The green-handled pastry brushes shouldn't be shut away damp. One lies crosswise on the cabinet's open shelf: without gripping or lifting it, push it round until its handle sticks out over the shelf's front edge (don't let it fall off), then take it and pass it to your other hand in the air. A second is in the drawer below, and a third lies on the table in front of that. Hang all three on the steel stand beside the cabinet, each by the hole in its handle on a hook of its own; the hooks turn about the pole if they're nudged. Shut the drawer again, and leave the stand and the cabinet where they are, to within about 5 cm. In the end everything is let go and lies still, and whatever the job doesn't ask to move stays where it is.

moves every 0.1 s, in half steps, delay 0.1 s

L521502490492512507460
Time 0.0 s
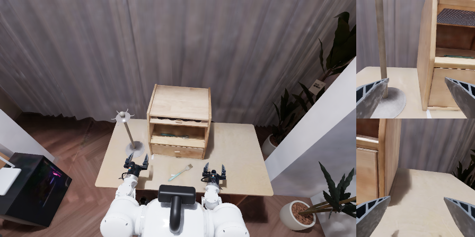C550 R569777381523521595597483481086e547749242 L443761392514510598599491487086e440747249

L545504483485526513460
L554500478483530515467
L552500478483530515486
L554500478485532515500
L552502478485532515500
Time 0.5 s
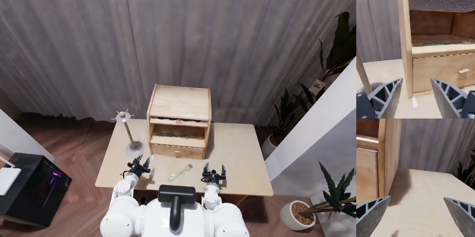C550 R569777381523521595597483481086e547749242 L454762387534526590594498465041e431745250

L552502478483530515500
L553498482485530517500
L555496482485530515500
L555498480485530515500
L555498480485532515500
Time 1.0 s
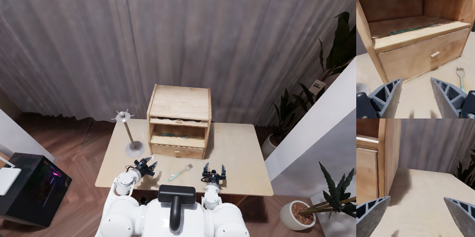C550 R569777381523521595597483481086e547749242 L468764381551546572581503441041e417743258

L555498480485532515500
L553496482485530515500
L555498480483530515500
L553498480485532515500
L553502480485532515500
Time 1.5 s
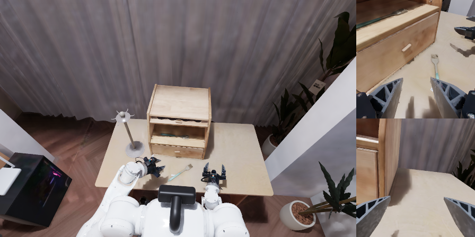C550 R569777381523521595597483481086e547749242 L482765375561564547560502420041e405740276

L529502492518548527500
L508498501555566536500
L496506498563572541500e431410539
L500504494563574541500e451424536
L500502496563574541500
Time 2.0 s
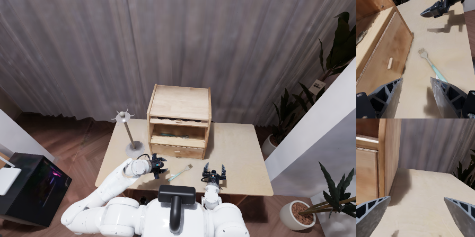C550 R569777381523521595597483481086e547749242 L487765374562569538507543410041e392726292

L504502496563574539500
L502500498563572539500
L500500498563572539500
L502500496563574539500
L502500496563572539500
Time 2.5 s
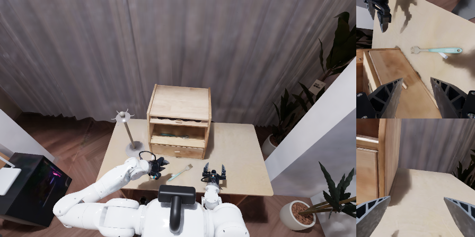C550 R569777381523521595597483481086e547749242 L487765373562569537437572470041e387716297

L500500498563572537500
L500500498563572539500
L508516497533550534500
L520530494502528528500
L524530500496524526500
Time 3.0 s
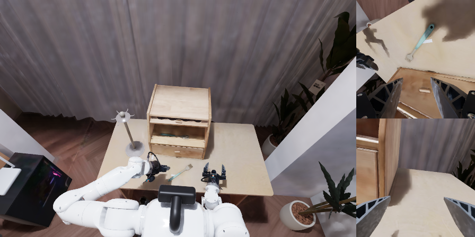C550 R569777381523521595597483481086e547749242 L488767372559574533421545542041e388715301

L522530502496524528500
L522532502498522528500
L524532502498522528500
L524532500496524528500e540496575
L524530502496524528500e537472585
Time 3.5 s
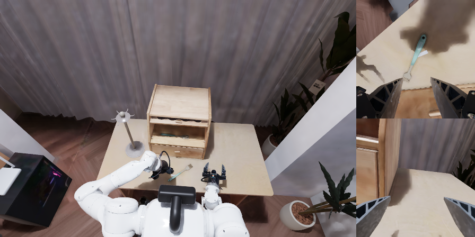C550 R569777381523521595597483481086e547749242 L494776371543588519422526558041e400725316

L516532505498524530500
L520534500498524530500
L516532503498520528500
L512526503498518524500e545446569
L506520506498514520500e540450555
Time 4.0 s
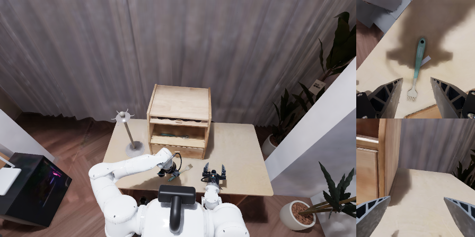C550 R569777381523521595597483481086e547749242 L500784370524597509431510572041e410716336

L500510506501508512500
L502510504501506508500
L504512502499508510500e526470526
L506512502499508512500e533462532
L502510506501508512500
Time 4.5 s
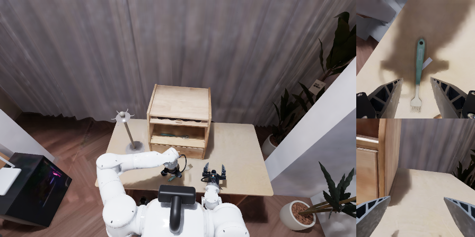C550 R569777381523521595597483481086e547749242 L502787370514599506437504578041e418708345

L504512504499508512500
L502510504499506508500e528470522
L498504504e515474513
L494500506
L498500504
